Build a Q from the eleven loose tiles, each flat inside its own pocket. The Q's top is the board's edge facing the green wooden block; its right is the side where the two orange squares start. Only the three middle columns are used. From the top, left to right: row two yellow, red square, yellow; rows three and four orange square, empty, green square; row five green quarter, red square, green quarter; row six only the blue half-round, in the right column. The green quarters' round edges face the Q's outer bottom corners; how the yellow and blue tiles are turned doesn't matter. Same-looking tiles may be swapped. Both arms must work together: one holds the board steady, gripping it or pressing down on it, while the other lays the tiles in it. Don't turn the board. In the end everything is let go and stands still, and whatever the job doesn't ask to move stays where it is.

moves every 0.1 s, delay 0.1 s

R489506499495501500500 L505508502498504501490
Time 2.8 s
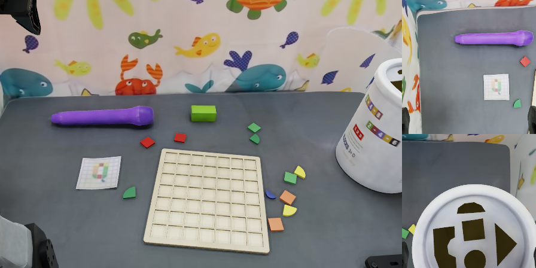C544 R607553371493589545599501512098 L431553353497589545600499509098

R477513497490502500500 L510516505495509503490
R467516497489504500490 L515522508494512504476
R465514499490506500490 L517524511495513505480
R465513497491508500495 L517525510495512505490
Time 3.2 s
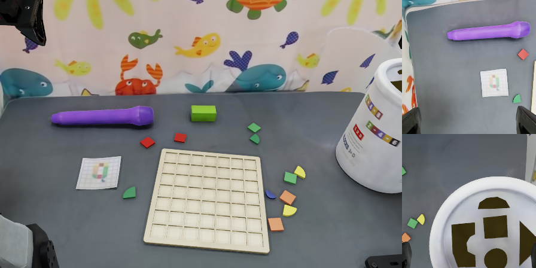C544 R597559369492594533599503515089 L435559355500592540600500498070

R477509499494509500500 L511518507496508504500
R476509499495509500495 L511518507497508503482
R472511498495508499495 L514521510497508503482
R465515497493507499500 L518527510496510503492
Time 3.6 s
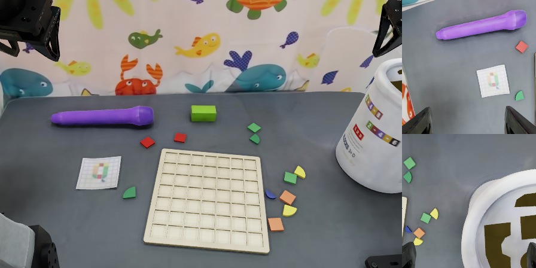C544 R586563368493596526599504512085 L440566357502593536599503489052

R475512498494507499500 L514521508496508503500
R475513498495508499500 L513521507497507503484
R472515498495508499500 L515522510498508503484
R465518497494507500500 L518527510496509503492
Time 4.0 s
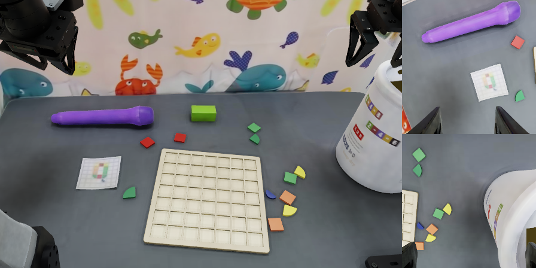C544 R576567366495598518600503509085 L445574360503594533598504480037

R474515499495507500500 L514521507496507503500
R474517499496506500500 L514521507497507503500
R471519499496506500500 L515522509498508503500
R465524498495505499500 L518527510497509502500
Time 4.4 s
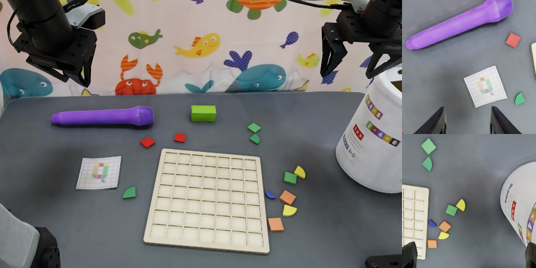C544 R567573365496599512600503507085 L450582363504596529596505471037

R473519499496505499500 L513522507497507502500
R474520498496506500500 L514522506497507502500
R471522498496506500500 L516523508497508502500
R466527497494505500500 L519528509496510502500
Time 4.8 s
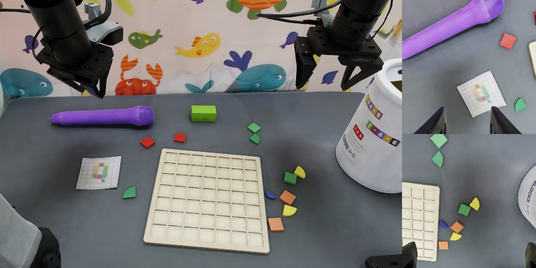C544 R558580364498600507600502504085 L455589365505597525593504464037

R473523497494504500500 L514523506497508502500
R474523497494505501500 L514522506497508502500
R471524497495505502500 L516523507498509501500
R465529496494504501500 L519529509497510501500
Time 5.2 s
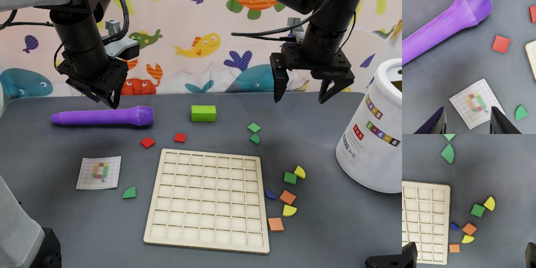C544 R549588364499600501600501502085 L460597368506597522590504456037

R473524495494504501500 L515524504496508501500
R474524496494504501500 L515523504496509501500
R472525497494505502500 L516524506497511501500
R467531497493504501500 L519530507496513501500
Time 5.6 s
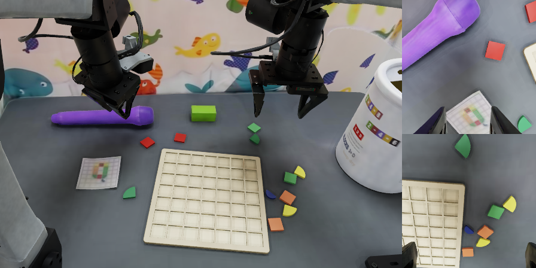C544 R542597362501600494600499500085 L464605370507598517585503448037

R473523497495504501500 L515524503496510501500
R473521500495504502500 L514522502496511500500
R472521502495504503500 L514521503497512499500
R470527502494504503500 L515524503496514498500
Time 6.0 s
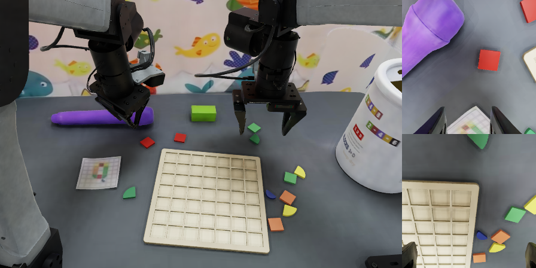C544 R536607361503599486600497497085 L468613371506599512580502440037

R476521500495503503500 L513518502497511498500
R481516501496503503500 L512515500498509498500
R483512503498503504500 L511513501500507498500
R484514504498503503500 L511515499499505498500
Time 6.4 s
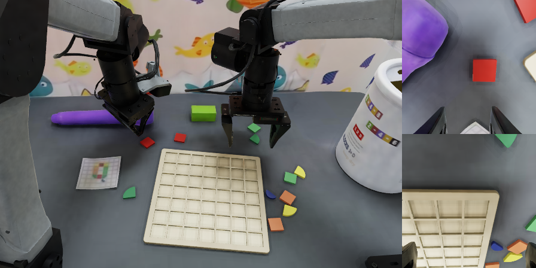C544 R533615360503598479600496496085 L470618372508599510574501433037

R487514503498503503500 L509515497498504498500
R489509503499502502500 L508511497498503498500
R490506503500502503500 L508509498499503499500
R492507503 L508509499
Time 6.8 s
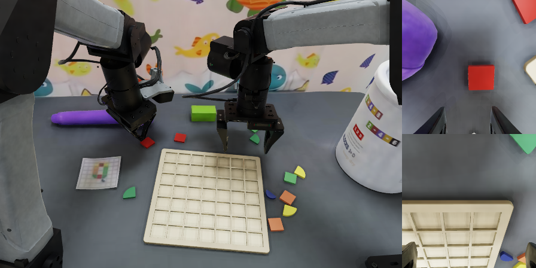C544 R531619360503597477600496495085 L471622372508599508573500431037

R492509502 L508510498
R495511500 L506510498
R498514498 L506510498
R498513497 L506509498
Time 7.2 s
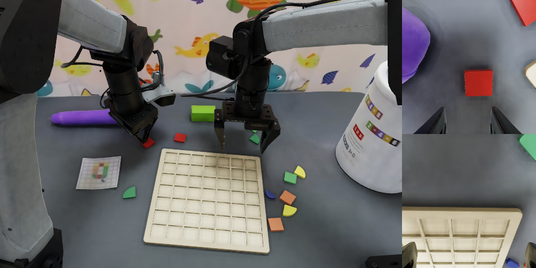C544 R530621361500598479600499495085 L472624372508599508572500431037

R498510497 L506507498
R498507498 L506505498
R498505498 L505504499
R498505498 L505504499
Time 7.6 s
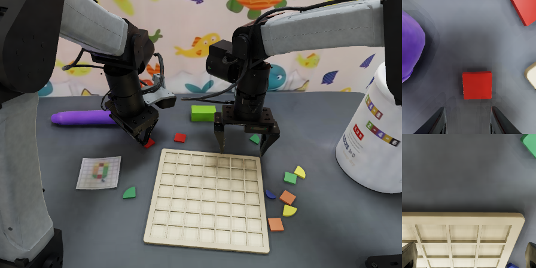C544 R530622361501598478600498495085 L472625371508599508572500430037

R497505498 L505504499
R498504498 L505503499
R499503499 L504503499
L503502499
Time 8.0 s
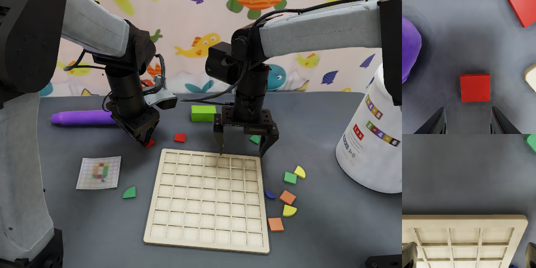C544 R530623361500597477600498493085 L473625371509599508571499430037

L502501500
hold
hold
hold
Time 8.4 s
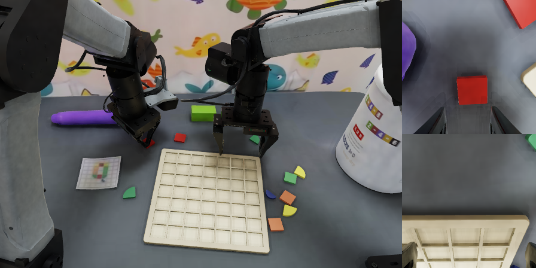C544 R529623361500597477600498493085 L473626371509599507571499430037

hold
R497504501 L502502502500497499500
R495509502 L505504504499495499500
R496510502 L505507502499495499500
R497508502 L504507503500496499500
R501507500 L503504504501497500500
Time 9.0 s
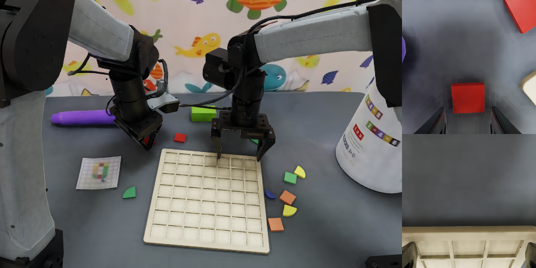C544 R528627361501597477600498493085 L474628372510599507573498431037

R504508499 L502504500
R506508497 L501504499
R507510496 L499503500
R509512495 L498502499
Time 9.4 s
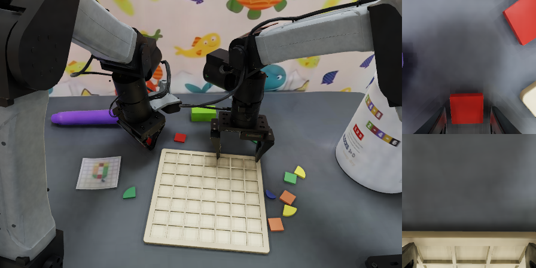C544 R528627361499598479600500493084 L475629372510599507573498432037

R510515494498500498500 L498502499
R512517494497499497500 L498501499
R513520493497499496500 L498501500
R513520493496500496500 L498501500
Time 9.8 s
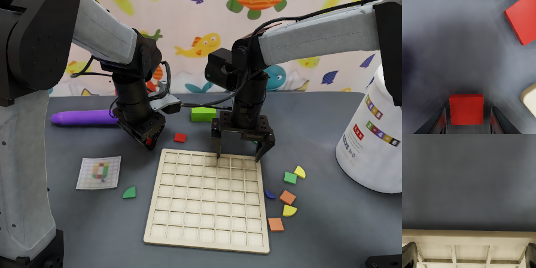C544 R528627361497598480600502493084 L475629372510599507573497432037

R513520493496500496500 L498501500
R513520493496499495500
R513520493496499495500
R513520493495500495500 L498501500
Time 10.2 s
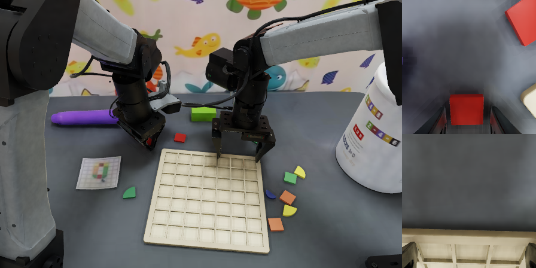C544 R528627361496598481600502493084 L475629372510599507574497433037

R513520493495500495500
R513520493496499495500
R513520493495499495500
R513520493495499495500
R514522493496500495500 L500501499500500500482
R515524492495500495500 L500501499500500500482
R516525491495500495500 L502486503502500498491
R517527490495499495500 L503472508505500497500
